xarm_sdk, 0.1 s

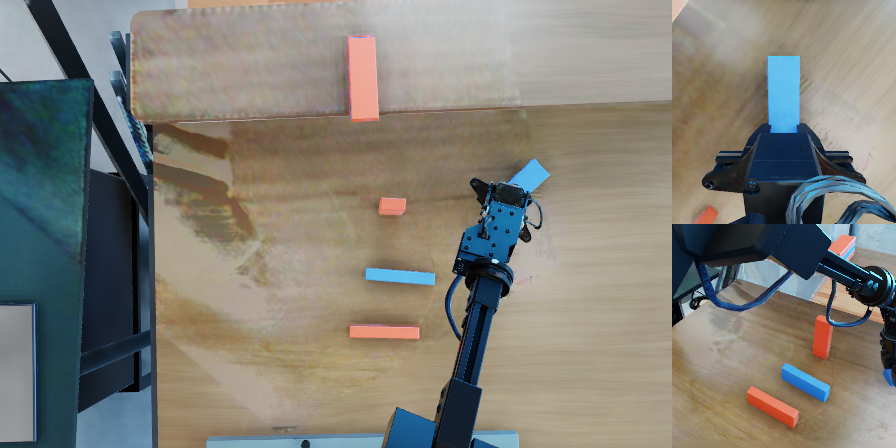R 414 -176 28, 16 -19 -97, -74 -67 1, 29. Camera 352 1 845, 5 4 -100, 0 -100 -4
arm.set_servo_cartesian([413.6, -176.4, 27.9, 179.5, -14.5, -47.5])
arm.set_gripper_position(442)

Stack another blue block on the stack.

arm.set_servo_cartesian([403.3, -155.8, 70.4, 178.8, -12.7, -42.1])
arm.set_gripper_position(275)
